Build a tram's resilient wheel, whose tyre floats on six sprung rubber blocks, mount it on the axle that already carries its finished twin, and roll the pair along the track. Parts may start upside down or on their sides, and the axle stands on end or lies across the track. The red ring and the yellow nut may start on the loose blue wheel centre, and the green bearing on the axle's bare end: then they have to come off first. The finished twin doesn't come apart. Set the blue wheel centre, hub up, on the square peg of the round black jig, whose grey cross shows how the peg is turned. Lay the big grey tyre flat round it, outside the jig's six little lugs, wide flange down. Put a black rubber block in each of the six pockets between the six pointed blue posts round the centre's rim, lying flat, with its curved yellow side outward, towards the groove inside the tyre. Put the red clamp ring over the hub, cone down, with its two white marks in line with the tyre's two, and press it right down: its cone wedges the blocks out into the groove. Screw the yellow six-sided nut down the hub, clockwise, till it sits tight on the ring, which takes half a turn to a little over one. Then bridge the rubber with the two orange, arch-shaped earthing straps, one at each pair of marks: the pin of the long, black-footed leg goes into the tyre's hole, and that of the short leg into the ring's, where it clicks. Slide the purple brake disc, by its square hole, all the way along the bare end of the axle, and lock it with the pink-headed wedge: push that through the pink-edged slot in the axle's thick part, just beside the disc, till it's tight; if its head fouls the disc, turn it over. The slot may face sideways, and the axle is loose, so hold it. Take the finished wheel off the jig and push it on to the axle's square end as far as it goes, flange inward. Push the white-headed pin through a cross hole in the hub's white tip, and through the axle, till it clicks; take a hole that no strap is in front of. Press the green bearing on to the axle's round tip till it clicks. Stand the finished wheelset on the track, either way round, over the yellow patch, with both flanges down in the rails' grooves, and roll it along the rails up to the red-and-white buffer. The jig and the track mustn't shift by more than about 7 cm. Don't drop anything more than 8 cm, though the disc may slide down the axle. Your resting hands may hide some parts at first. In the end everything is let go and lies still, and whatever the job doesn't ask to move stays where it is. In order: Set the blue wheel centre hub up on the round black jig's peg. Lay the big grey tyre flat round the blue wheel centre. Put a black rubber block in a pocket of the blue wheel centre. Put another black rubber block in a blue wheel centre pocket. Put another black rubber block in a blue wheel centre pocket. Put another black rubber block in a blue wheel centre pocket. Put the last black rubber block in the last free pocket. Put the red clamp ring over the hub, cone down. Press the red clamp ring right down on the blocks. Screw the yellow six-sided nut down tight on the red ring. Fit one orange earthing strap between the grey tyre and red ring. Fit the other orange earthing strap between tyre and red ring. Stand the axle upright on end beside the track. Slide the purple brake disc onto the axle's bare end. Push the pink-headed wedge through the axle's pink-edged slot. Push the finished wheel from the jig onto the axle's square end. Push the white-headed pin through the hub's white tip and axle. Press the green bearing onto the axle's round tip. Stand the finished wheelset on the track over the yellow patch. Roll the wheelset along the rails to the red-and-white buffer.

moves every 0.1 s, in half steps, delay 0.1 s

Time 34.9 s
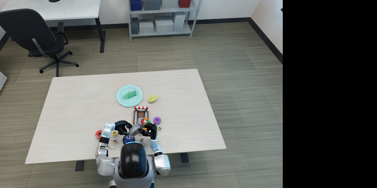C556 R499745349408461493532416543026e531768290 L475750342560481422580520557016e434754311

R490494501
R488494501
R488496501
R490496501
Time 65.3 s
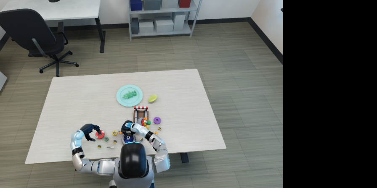C556 R473787355492582443406512531029e527754325 L419765341551580467555501584046e412742293

R503436520500506502507
R507420512500518504500
R516410509502528502500
R534404502502538502500
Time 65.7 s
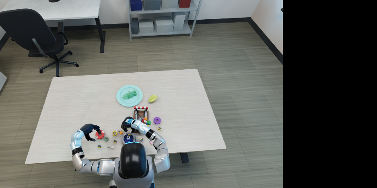C556 R474777358488581443409513538032e528752327 L419765341551580467555501584046e412742293

R550408497502542502500
R571418490504546502500
R581428484504546502500
R583446480504542502500
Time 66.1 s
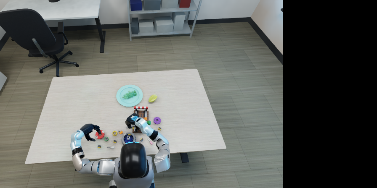C556 R484763357473581448421513560032e534752325 L419765341551580467555501584046e412742293

R579460480506538502500
R569472482506532502500
R571484482506532502500
R575492480504532500500
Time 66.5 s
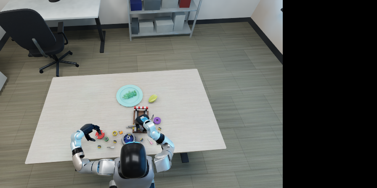C556 R498757354462581456436511576032e542753321 L419765341551580467555501584046e412742293

R575496480504532500500
R573502482506532500500
R573510480506532500500
R571512482506532500500
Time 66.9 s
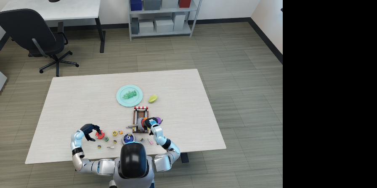C556 R511759349454581463451512587032e550755312 L419765341551580467555501584046e412742293

R567520483506532500500
R565528485506534500500e516516421
R559530485506530498500e508514424
R555538489508530496500
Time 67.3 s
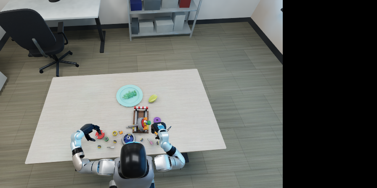C556 R523765345446580473469512594032e555757298 L419765341551580467555501584046e412742293

R551548489508532496500
R543550490504530496500
R532556494504530496500
R522560495502528494500
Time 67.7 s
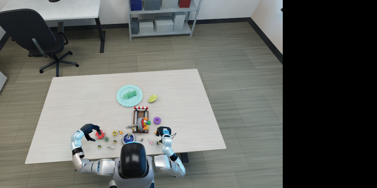C556 R531773342442580485488509599032e554759286 L419765341551580467555501584046e412742293

R516562493500524496500
R510546493500516494500
R502538492500510496500
R496532494500504496500
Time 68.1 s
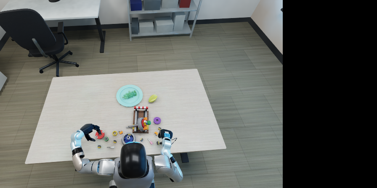C556 R533782342440580495502508600032e550761281 L419765341551580467555501584046e412742293

R494532494498502496500
R496526494
R494522492496500496500
R494520492e485506489
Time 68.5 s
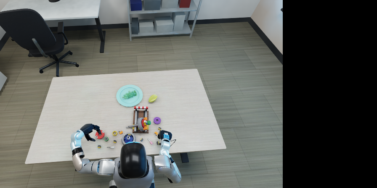C556 R533787342440580497505507600032e548762280 L419765341551580467555501584046e412742293

R494522492498500496500e483506489
R496520494
R500514494
R498510494
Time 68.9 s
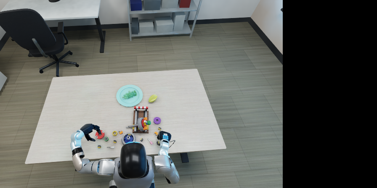C556 R532790342441580498506508600032e545763279 L419765341551580467555501584046e412742293

R498506492
R498504492
R496502492
R496502494
